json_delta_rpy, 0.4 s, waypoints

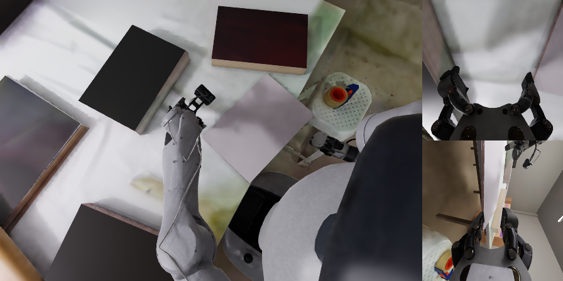R 32 -320 54, 97 7 -25, 25 2 97, 38. L 474 -182 33, 21 -42 -89, -94 15 -29, 121. Camera 260 33 877, 11 -19 -97, -86 -51 0

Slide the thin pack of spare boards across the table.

{"right": {"position": {"x": 0.0, "y": 0.1, "z": 0.0}}, "left": {"position": {"x": -1.7, "y": -0.5, "z": -6.9}, "rotation": {"roll": 0.1, "pitch": 0.1, "yaw": -0.2}}}
